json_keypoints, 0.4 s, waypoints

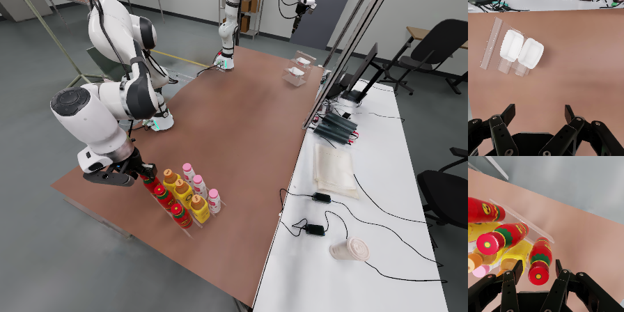R 416 -1004 317, 0 1 -100, -93 -36 0, 62. L 600 513 457, -2 5 -100, 0 -100 -6, 86. Camera 821 -1128 875, -21 55 -81, 90 43 6
{"right": {"points": [416.4, -1004.9, 436.6, 454.5, -989.1, 316.7, 377.8, -1018.7, 316.6]}, "left": {"points": [602.6, 506.6, 577.0, 600.7, 460.4, 454.3, 600.2, 565.9, 460.1]}}

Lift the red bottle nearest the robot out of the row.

{"right": {"points": [411.1, -996.3, 434.6, 429.8, -987.9, 314.5, 390.9, -1004.0, 314.7]}}
